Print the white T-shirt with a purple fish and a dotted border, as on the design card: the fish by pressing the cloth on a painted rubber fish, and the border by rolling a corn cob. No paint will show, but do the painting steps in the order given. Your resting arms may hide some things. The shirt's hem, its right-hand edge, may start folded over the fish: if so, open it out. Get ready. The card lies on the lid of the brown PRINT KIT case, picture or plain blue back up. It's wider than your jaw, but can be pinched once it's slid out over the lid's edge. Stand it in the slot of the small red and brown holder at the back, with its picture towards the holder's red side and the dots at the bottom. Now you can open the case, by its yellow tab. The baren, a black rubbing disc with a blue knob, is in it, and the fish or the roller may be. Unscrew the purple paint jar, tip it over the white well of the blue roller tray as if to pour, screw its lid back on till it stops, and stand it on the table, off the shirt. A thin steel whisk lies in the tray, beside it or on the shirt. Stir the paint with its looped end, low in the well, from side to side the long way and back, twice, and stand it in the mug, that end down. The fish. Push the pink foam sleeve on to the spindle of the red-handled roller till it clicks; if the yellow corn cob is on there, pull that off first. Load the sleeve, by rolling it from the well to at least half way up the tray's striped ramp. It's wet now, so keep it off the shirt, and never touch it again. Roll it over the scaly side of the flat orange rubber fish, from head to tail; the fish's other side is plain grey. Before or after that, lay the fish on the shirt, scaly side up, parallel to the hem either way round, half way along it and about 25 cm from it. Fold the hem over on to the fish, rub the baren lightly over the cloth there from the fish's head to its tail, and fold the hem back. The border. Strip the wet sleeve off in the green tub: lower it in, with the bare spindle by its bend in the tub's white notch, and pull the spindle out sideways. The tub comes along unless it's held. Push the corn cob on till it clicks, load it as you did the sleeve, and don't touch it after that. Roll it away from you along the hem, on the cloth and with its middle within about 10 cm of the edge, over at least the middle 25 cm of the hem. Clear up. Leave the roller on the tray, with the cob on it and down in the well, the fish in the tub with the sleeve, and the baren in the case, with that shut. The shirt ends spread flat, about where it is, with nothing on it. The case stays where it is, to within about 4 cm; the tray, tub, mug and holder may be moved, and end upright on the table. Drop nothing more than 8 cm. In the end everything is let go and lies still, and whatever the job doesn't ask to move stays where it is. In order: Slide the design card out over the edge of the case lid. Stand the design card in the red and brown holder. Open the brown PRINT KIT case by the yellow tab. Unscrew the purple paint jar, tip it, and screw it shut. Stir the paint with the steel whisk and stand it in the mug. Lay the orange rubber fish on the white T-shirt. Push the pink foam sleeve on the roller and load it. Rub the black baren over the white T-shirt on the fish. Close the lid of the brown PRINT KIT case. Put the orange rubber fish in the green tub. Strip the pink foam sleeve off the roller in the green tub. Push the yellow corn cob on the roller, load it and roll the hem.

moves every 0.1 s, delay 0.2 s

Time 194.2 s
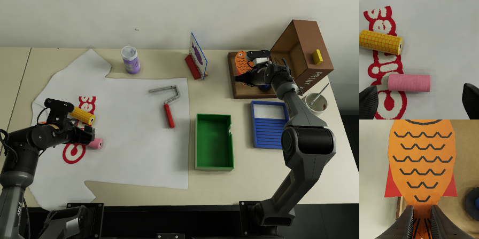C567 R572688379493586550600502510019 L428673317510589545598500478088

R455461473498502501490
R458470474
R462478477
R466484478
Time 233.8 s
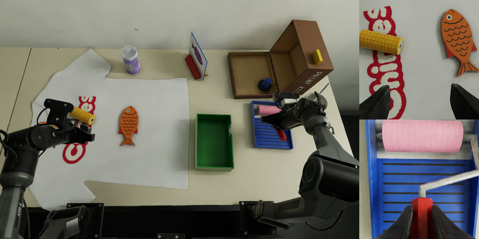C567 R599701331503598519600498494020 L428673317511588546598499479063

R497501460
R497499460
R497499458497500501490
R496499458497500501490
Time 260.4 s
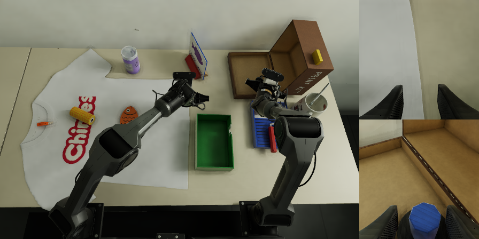C567 R602706387537549579590502456051 L517703359514592536599488493037

R501504499
R501504499
R501504499
R500503499
R499502499
hold
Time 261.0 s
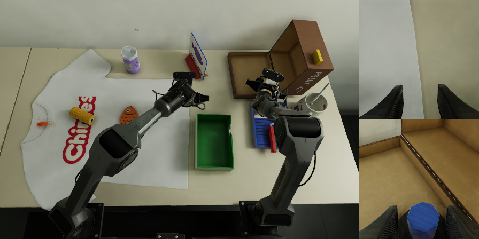C567 R602707387538550578590502456051 L517703359514592536599488493037

hold
R500501500500500500460
R500500500500500500460
R500500500500500500475
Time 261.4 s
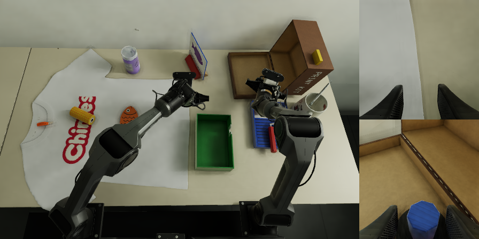C567 R602707387537550578590502456037 L517703359514592536599488493037

R500500500500500500485
R500500500500500500485
R500500500500500500485
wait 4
L500510501
L500519501
L500519501
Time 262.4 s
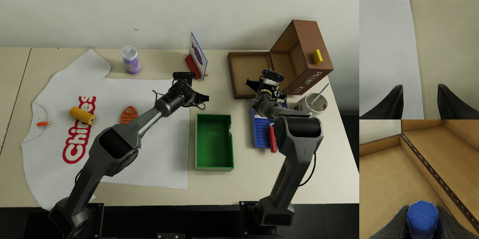C567 R602707387537550578590502456027 L517703359514592536599488493037

L499521501
L499522501
L498523501
L498521501
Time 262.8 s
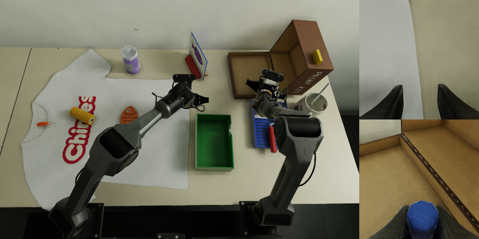C567 R602707387537550578590502456027 L518708359515592536599486493037

L498517501
L498515501
L498514501
L497516501
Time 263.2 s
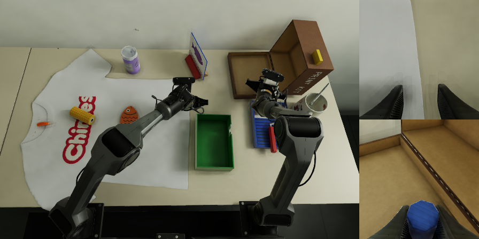C567 R602707387537550578590502456027 L518712359515592536599486493037

L497516501
L497515501
L497511501
L497509501
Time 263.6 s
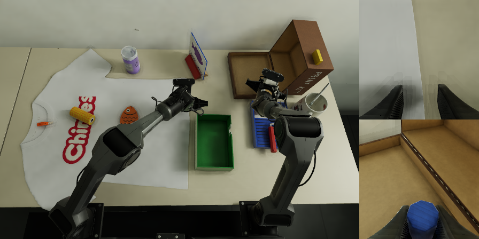C567 R602707387537550578590502456027 L518714359516592536599486493037

L497507501
L497507501
L497507501
L497506501
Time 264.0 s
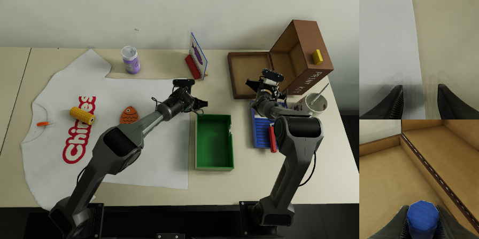C567 R602707387537550578590502456027 L518715359515592536599486493037

L498504501
L499502500
hold
hold
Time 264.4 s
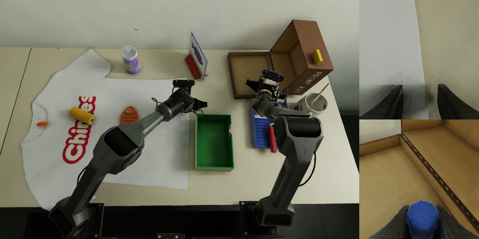C567 R602707387537550578590502456027 L517716359514592536599487493037

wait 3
L499501500499500500463
L499501500499500500463
L500501499499500500478
L500500499499500500491
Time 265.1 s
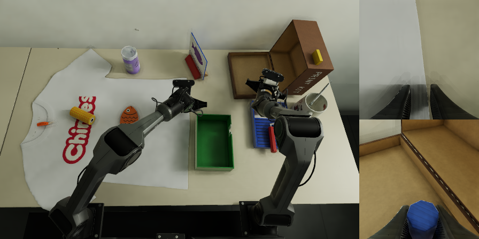C567 R602707387537550578590502456027 L517716359514592536599487494010

L500500500500500500491
L500500500500500500491
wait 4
L499486500500501497491
L497473500500501494491
L494461499500501492491
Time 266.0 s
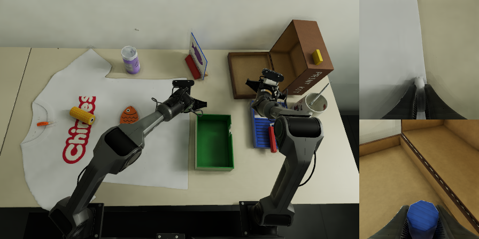C567 R602707387537550578590502456027 L517716359514592536599487494010

L491450502500500489491
L490453504501500490491
L486455504501500490491
L482456503501500491491
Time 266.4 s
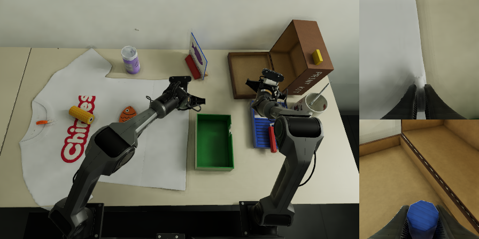C567 R602707387537550578590502456027 L515705358523591534597478494010

L482459502501500492491
L478460503502500492491
L474460503502500491491
L475464503502500492491
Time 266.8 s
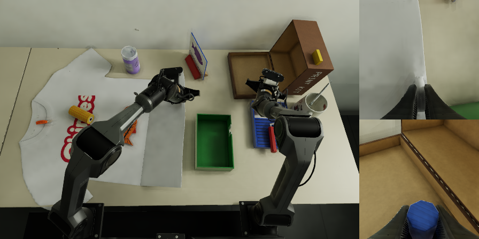C567 R602707387537550578590502456027 L510695359530589533595470494009

R500486499 L469462504502500491491
R500472499 L462461504502500491491
R493461498500498500490 L457464504502500491491
R487454497501498500490 L457468504502500492491
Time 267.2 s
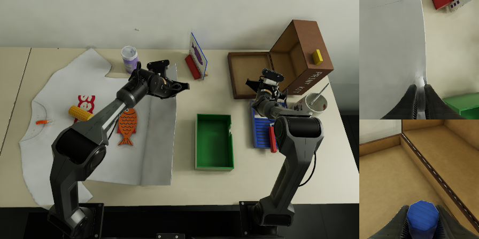C567 R602706387536551578590501457027 L500685359538587532592462494009

R484459498501497500490 L465475504503500493492
R472472496501494500490 L467481504503500494492
R462483495501490500490 L467485504503500495492
R455490492501488500490 L464487504503500496492
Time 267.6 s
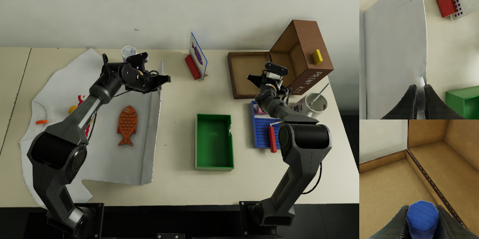C567 R598694386535551579591501459027 L487679360544584531589455495009

R465495493501491500490 L474489503503500497492
R465496493501491501490 L474493503503500498492
R462495493501490501490 L471497503503500498492
R457495491502489500490 L467499503503500497492
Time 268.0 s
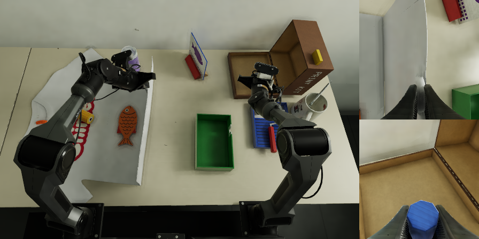C567 R586693384525551582595502469027 L477678361547582532588452495009

R466495493501491500490 L474499503502500498492
R465495493502491500490 L476503502
R464493493502491500490 L475507502
R458493491502489500490 L471511502
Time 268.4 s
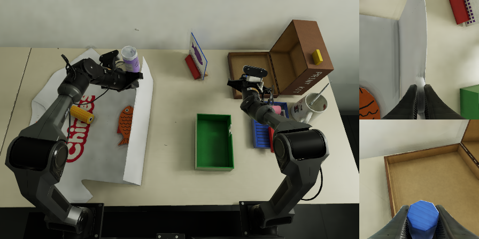C567 R574693382516551584598503480027 L467679362549581532587450494009

R467493493502492500490 L477509501
R467494493502492500490 L479513501
R464494492503491500490 L479518502
R458494491503489500490 L477523502
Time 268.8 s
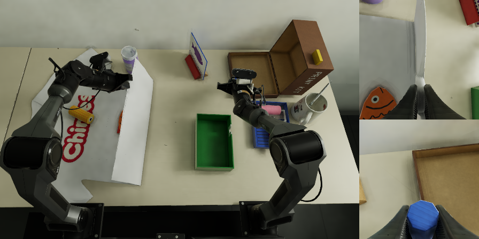C567 R562693380507551586599504490027 L459682362549581533587450493009

R467493493503491500490 L483519501
R467492494503492500490 L485522501
R465492493503491501490 L486525502
R459492492503490501490 L483529502500498498492
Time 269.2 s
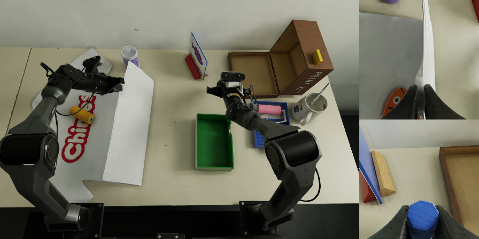C567 R551693377498551586600504500027 L451688363549581533587451492009

R468493493503492500490 L487522501499497498492
R467494493502492500490 L489522501500497498492
R463494493503491500490 L490525502499497498492
R458494493503489500490 L488530502499497498492
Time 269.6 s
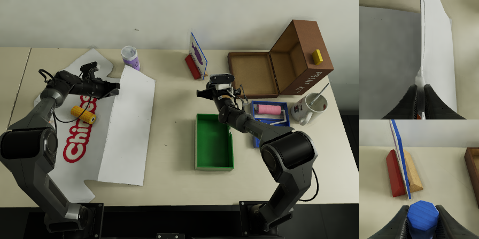C567 R539693375489550586599506510027 L447696363549580533586450491009

R466494495503491500490 L491524501499497499492
R465495496502491501490 L493523501499497499492
R462496495502491501490 L494523502500497499492
R456496494502489501490 L494528502500496498492
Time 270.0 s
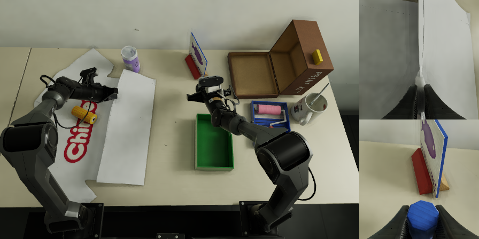C567 R528692372480549585598505520027 L443705363549580533587451490009

R465497494502491501490 L495521501499496498492
R464497494501491501490 L497513501499496499492
R461497493501490501490 L496509500498496500492
R455497492502489501490 L496508500498496500492
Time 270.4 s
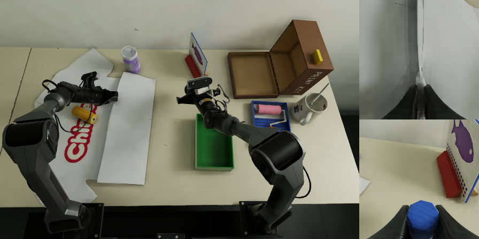C567 R517692370471548583595506530027 L443710364551579534585449490009

R465497493502491500490 L496507500498496500492
R464497493501491500490 L497507500498497500492
R461497493501490501490 L497506500499497500492
R455496492501489501490 L498505500
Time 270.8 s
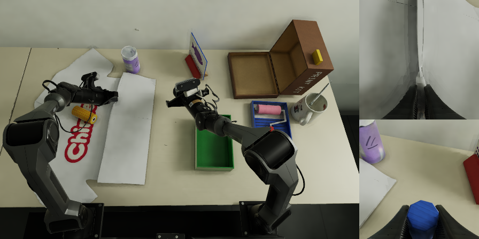C567 R505693368462548579592506540027 L443711364551579534585449491009

R465497493502491501490 L498504499
R464497492502491501490 L499503499
R461497492502490501490 L499503499
R455496492501489501490 L499502499
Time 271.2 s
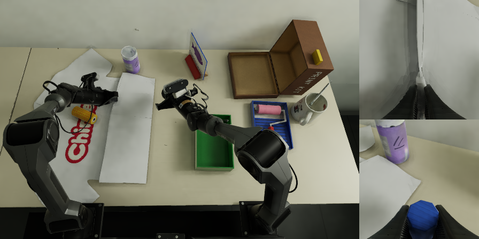C567 R493693366454547575587507549027 L442712364550579535586449493009

R465496493501491501490 L499502499
R465496492501491501490
R461497492501490501490
R455496491502489501490
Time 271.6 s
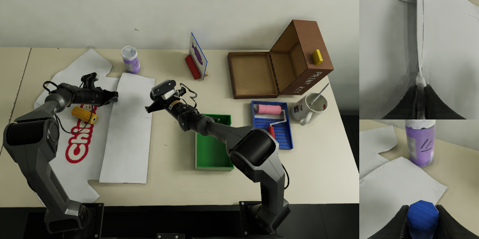C567 R482693364446546570582507557027 L442712364550579535586449493009

R465496491502491501490
R465496491502491501490
R461497491501490501490
R455496491501489501490
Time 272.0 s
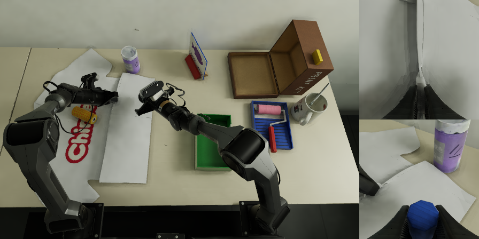C567 R470693361439546565575507566027 L442712364550579535586449493009

R466496491501491501490
R472508492501493501490
R475521494501494501490
R482527496501495501490
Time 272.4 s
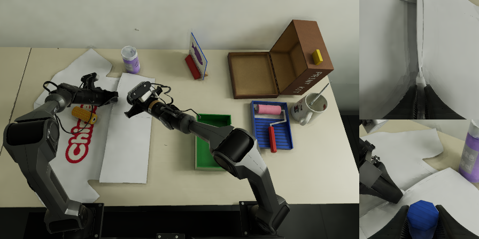C567 R458696359433546558568507573027 L442712364550579535586449493009

R488525497502497502490
R492516498502498503490
R493509499503499503490
R495508498
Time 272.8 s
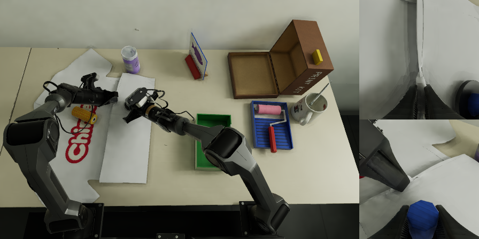C567 R456704359431545557566507574027 L442712364550579535586449493009

R497507498
R498507496
R498507496
R498507496
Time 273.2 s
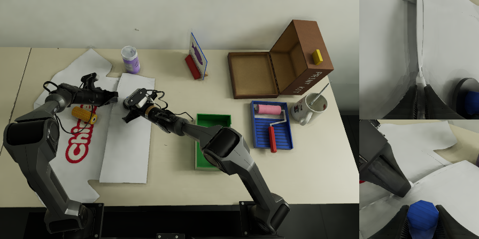C567 R455704359430543557566507575027 L442712364550579535586449493009

R499507496
R499507487499498499490
R498507477499497499490
R499507467499496499490
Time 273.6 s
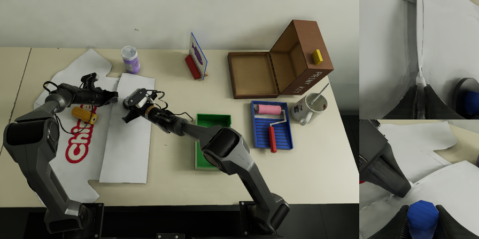C567 R455704359430542558566507575027 L442712364550579535586449493009

R499508461499495498490
R500508459498494497490
R501509459498494497490
R502509459498494497490
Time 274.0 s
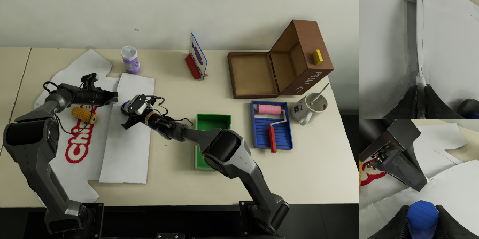C567 R454704350427540555562507578027 L442712364550579535586449493009

R502510459499494497490
R502510459499494497490
R503510460499494497490
R503509460498493497490
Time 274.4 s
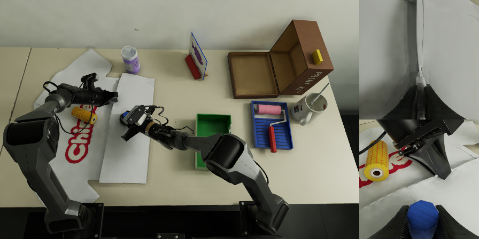C567 R454703339424540551558507581027 L442712364550579535586449493009

R503509460499493496490
R503509459499493496490
R503508458499493497490
R504508460499493497490
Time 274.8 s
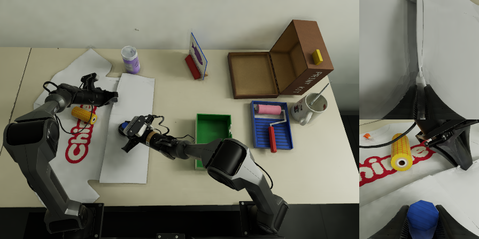C567 R453704328421540546552506585027 L442712364550579535586449493009

R504507463499494497490
R504507474499496497490
R504507484499498497490
R508494492498499497490
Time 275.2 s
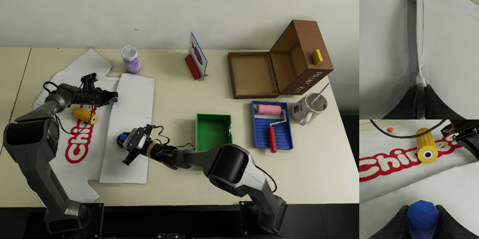C567 R453704317418540541546505588027 L442712364550579535586449493009

R511484495498499497490
R512480496498500498490
R509474498
R506471500
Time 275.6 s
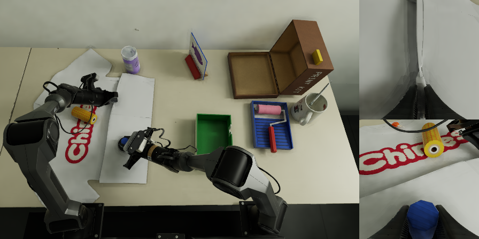C567 R456703315420545539546505589027 L442712364550579535586449494009

R504471501
R504474501
R504478501
R504479501
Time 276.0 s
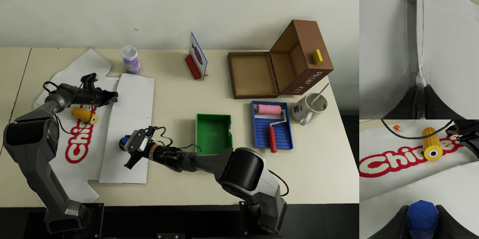C567 R457697314419544539546505589027 L442712364550579535586449494009

R504480502
R504480502
R504480502
R504483503
